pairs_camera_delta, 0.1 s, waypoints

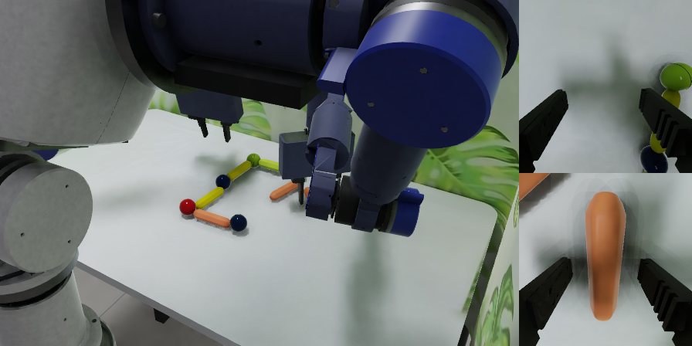R 116 50 1087, 0 86 50, 98 -11 18, 47. L -104 -93 1210, 11 71 70, 91 21 -35, 53. Camera 622, 0 -86 -52

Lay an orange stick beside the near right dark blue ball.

R: position x=+0 y=+2 z=+1 rotation rx=+1.0 ry=+0.1 rz=+0.2 grip=+1 | L: position x=+1 y=-2 z=+1 rotation rx=+0.2 ry=+0.5 rz=+0.1 grip=+1
